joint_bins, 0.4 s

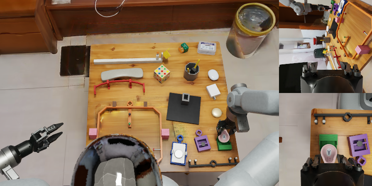R joints 39 45 -134 92 -44 33 -13, 355 -402 38, -11 0 -99, -5 100 1, 45. L joints 26 16 74 -117 45 -12 -42, 308 260 244, 61 -73 -30, -19 23 -95, 66. Camera -64 -32 1318, 44 0 -90, 0 -100 0

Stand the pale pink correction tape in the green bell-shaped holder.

127 134 120 127 131 121 135 0 128 128 128 128 128 128 128 167
